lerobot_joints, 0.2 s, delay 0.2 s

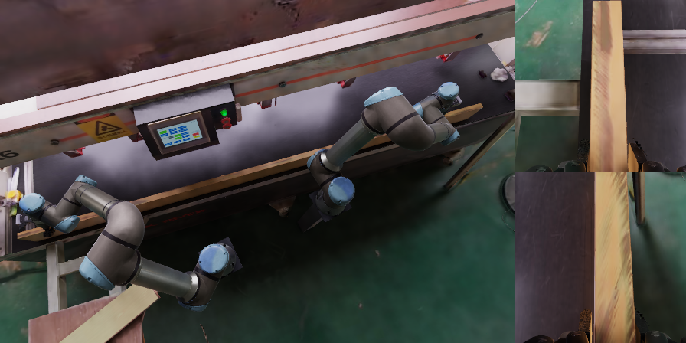R joints 1 -66 102 -147 -96 -169, 111 -987 90, -10 -36 -93, -98 19 3, 33. L joints 126 -56 84 -135 -72 141, 478 925 89, 4 40 -92, 98 -19 -4, 33. Camera -119 172 1387, 29 -15 -94, -46 -89 0
{"right_j1.pos": 0.6, "right_j2.pos": -66.0, "right_j3.pos": 101.8, "right_j4.pos": -147.2, "right_j5.pos": -95.9, "right_j6.pos": -169.3, "right_grip.pos": 37, "left_j1.pos": 126.3, "left_j2.pos": -55.6, "left_j3.pos": 84.1, "left_j4.pos": -134.9, "left_j5.pos": -72.4, "left_j6.pos": 140.7, "left_grip.pos": 38}

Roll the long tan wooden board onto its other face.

{"right_j1.pos": 7.0, "right_j2.pos": -62.2, "right_j3.pos": 97.0, "right_j4.pos": -143.1, "right_j5.pos": -108.6, "right_j6.pos": -167.1, "right_grip.pos": 50, "left_j1.pos": 122.3, "left_j2.pos": -51.8, "left_j3.pos": 77.0, "left_j4.pos": -123.0, "left_j5.pos": -63.3, "left_j6.pos": 138.4, "left_grip.pos": 50}
